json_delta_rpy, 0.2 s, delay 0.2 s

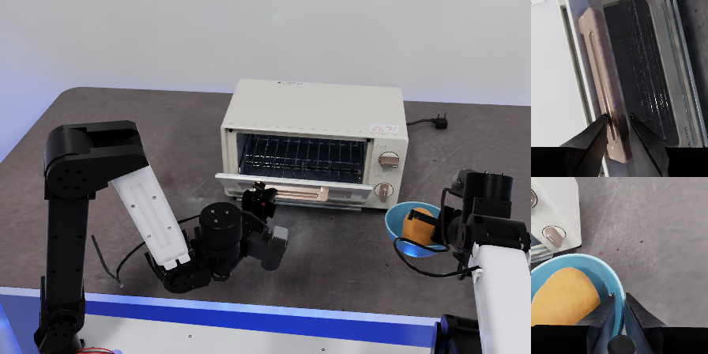R 224 -314 128, 79 -2 -62, -20 -95 -23, 9. L 276 0 132, 93 -36 0, 9 22 -97, 19. Camera -485 -78 734, 80 9 -59, 11 -99 0

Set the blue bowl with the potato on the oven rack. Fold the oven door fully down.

{"right": {"position": {"x": -0.5, "y": 0.3, "z": 0.2}, "grip": 0.00}, "left": {"position": {"x": 0.1, "y": 0.2, "z": 5.1}, "rotation": {"roll": 0.0, "pitch": 0.1, "yaw": -0.1}, "grip": 0.75}}
